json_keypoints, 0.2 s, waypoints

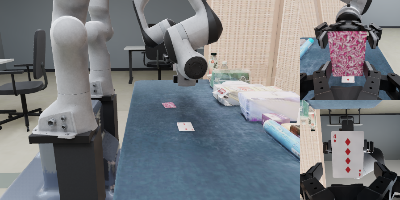R 399 -50 248, -1 100 -2, -100 -1 0, 85. L 399 -10 218, 1 -96 -27, -100 -1 0, 53. Camera 265 -1096 366, 0 96 -28, 100 -1 -1
{"right": {"points": [400.7, -169.9, 250.2, 451.7, -49.3, 247.8, 346.7, -50.6, 247.7]}, "left": {"points": [398.1, 105.3, 250.2, 363.0, -10.8, 218.3, 435.9, -9.9, 218.1]}}

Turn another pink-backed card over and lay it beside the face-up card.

{"right": {"points": [400.8, -162.3, 245.7, 452.7, -42.1, 245.5, 347.9, -42.5, 245.4]}, "left": {"points": [398.3, 98.6, 246.9, 383.3, -18.0, 217.9, 416.5, -17.6, 218.1]}}
